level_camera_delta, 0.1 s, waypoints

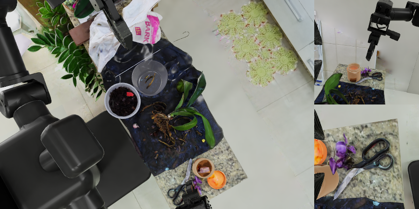R 142 1064 -171, 15 99 7, -40 0 92, 51. L -79 739 281, 45 50 -74, -35 86 38, 24. Camera 1198, 0 99 15, 100 0 0

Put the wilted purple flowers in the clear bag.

R500500500500500500536 L500500500501500501501
